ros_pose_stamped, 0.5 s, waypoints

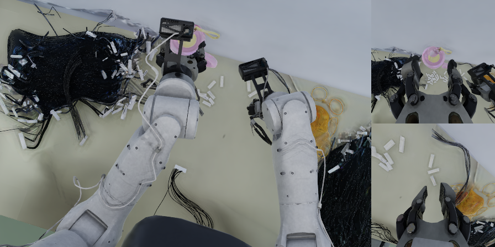R 543 -94 39, 28 20 -94, 57 -82 0, 30. L 569 123 241, 82 14 -56, 17 -99 0, 65. Camera 189 5 1282, 19 6 -98, 29 -96 0
right_pose: {position: {x: 0.5435, y: -0.0944, z: 0.0388}, orientation: {x: -0.939, y: -0.297, z: -0.168, w: 0.053}}
right_gripper: {position: 0.0300}
left_pose: {position: {x: 0.5694, y: 0.1225, z: 0.2412}, orientation: {x: -0.880, y: -0.076, z: -0.468, w: 0.039}}
left_gripper: {position: 0.0652}

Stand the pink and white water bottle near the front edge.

right_pose: {position: {x: 0.5474, y: -0.0908, z: 0.0117}, orientation: {x: -0.937, y: -0.302, z: -0.167, w: 0.053}}
right_gripper: {position: 0.0287}
left_pose: {position: {x: 0.6141, y: 0.1291, z: 0.2106}, orientation: {x: -0.880, y: -0.079, z: -0.467, w: 0.044}}
left_gripper: {position: 0.0612}
